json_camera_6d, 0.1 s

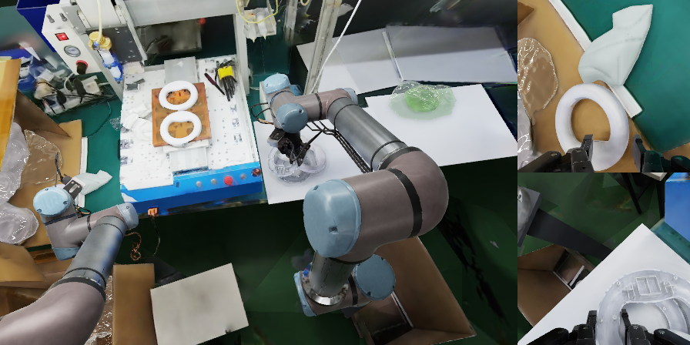R 133 -41 1028, 27 69 67, -78 -25 58, 27. L -673 118 1003, -47 15 87, 74 61 30, 45. Camera 1033, 0 -42 -91
{"right": {"position": [0.133, -0.041, 1.028], "rotation": [-0.569, 0.677, -0.467, -0.775, -0.252, 0.579], "gripper": 0.027}, "left": {"position": [-0.673, 0.118, 1.003], "rotation": [0.481, -0.782, 0.396, 0.737, 0.606, 0.300], "gripper": 0.045}}

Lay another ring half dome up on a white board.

{"right": {"position": [0.150, -0.030, 0.952], "rotation": [-0.518, 0.482, -0.707, -0.855, -0.309, 0.416], "gripper": 0.000}, "left": {"position": [-0.674, 0.118, 1.003], "rotation": [0.481, -0.782, 0.395, 0.737, 0.605, 0.302], "gripper": 0.046}}
